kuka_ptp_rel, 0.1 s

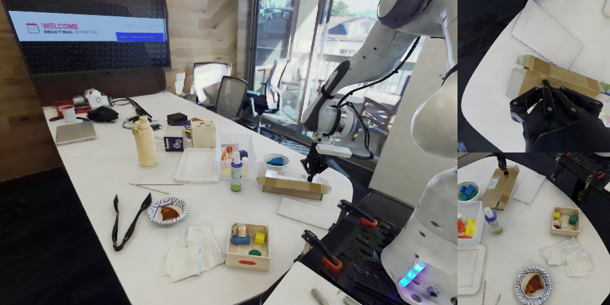R joints -48 43 10 -120 5 154 -11, 428 -293 85, -2 22 -98, 57 80 17, 0. Camera 36 527 642, 67 -59 -46, -65 -76 2

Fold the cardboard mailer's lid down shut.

PTP_REL {A1 0.01, A2 0.21, A3 -0.01, A4 -0.05, A5 -0.02, A6 0.34, A7 -0.02}
